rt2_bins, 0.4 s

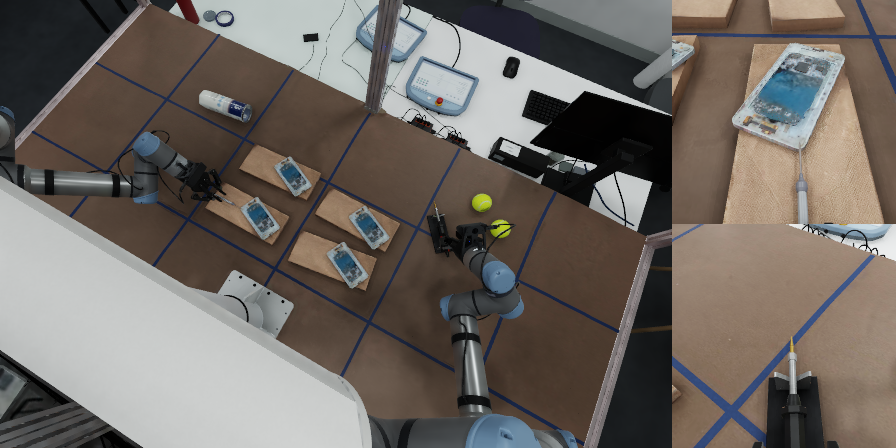R 592 -506 113, 48 35 -80, 59 -81 0, 45. L 342 311 50, 1 -64 -77, -100 -1 0, 28. Camera 143 -292 1247, 25 13 -96, 48 -88 0

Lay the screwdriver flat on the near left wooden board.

0 128 128 128 128 128 128 122 128 127 125 128 128 128 174
